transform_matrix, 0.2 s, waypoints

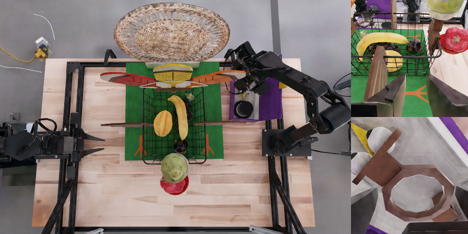R 287 -329 52, 14 -15 -98, 76 65 1, 77. L -3 221 307, 0 -88 -48, -100 0 0, 19. Camera -2 -3 920, 13 -1 -99, 0 -100 1
right matrix: -0.637 0.759 0.136 0.287 0.745 0.651 -0.146 -0.329 -0.200 0.008 -0.980 0.052; gripper: 0.077
left matrix: 0.000 -1.000 -0.001 -0.003 -0.477 0.001 -0.879 0.221 0.879 0.001 -0.477 0.307; gripper: 0.019

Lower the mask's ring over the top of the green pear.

right matrix: -0.642 0.754 0.140 0.287 0.741 0.657 -0.141 -0.329 -0.199 0.013 -0.980 0.051; gripper: 0.025
left matrix: -0.004 -1.000 0.002 -0.003 -0.479 0.000 -0.878 0.220 0.878 -0.004 -0.479 0.307
